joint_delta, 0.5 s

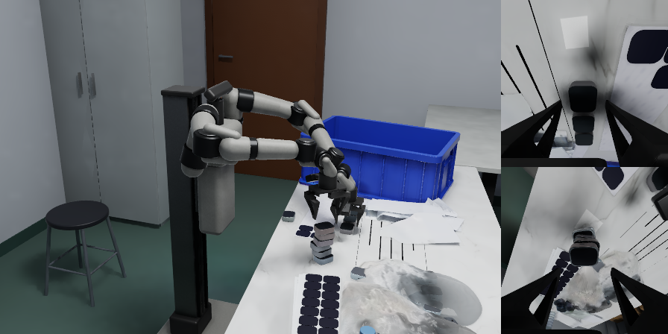R joints -76 63 -63 -103 -5 -11 -84, 486 -208 175, 1 -1 -100, 75 66 0, 82. L joints -76 20 -80 -84 15 52 -59, 519 41 36, 0 1 -100, -100 1 0, 71. Torso joints 480. Base. Camera 744 -1685 871, -31 89 -34, 95 33 0

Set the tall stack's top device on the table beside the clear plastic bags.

R535496475500462497543501 L447620519491529502456501 B500500500
